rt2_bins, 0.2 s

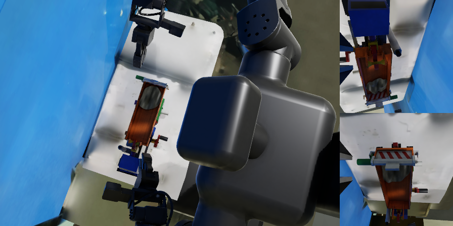R 344 -220 168, -2 71 -70, -2 70 71, 25. L 213 90 157, 34 -67 -66, -11 -73 68, 21. Camera 124 99 1150, 6 -18 -98, -95 -32 0

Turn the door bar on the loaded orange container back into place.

1 128 128 128 128 128 128 194 128 128 128 128 128 128 202
